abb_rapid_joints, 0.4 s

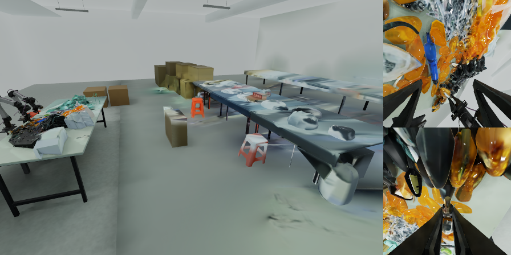R joints -2 77 49 -50 -1 89, 257 -236 100, 22 1 -98, -98 1 -22, 16. L joints -28 68 35 -6 8 -92, 295 47 148, 61 -48 -62, 58 -26 77, 90. Camera 1726 -3287 1052, 27 88 -39, 95 -30 0
T_ROB_R: MoveAbsJ [-2.0,76.8,49.4,-50.1,-0.8,88.7], vmax, fine, tool0;
T_ROB_R: g_MoveTo 16.0;
T_ROB_L: MoveAbsJ [-28.1,68.1,35.2,-6.1,7.8,-92.3], vmax, fine, tool0;
T_ROB_L: g_MoveTo 89.6;

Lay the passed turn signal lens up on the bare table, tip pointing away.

T_ROB_R: MoveAbsJ [11.9,69.2,47.4,-39.7,-1.0,101.0], vmax, fine, tool0;
T_ROB_R: g_MoveTo 0.0;
T_ROB_L: MoveAbsJ [-34.3,70.5,31.8,10.2,-1.6,-105.3], vmax, fine, tool0;
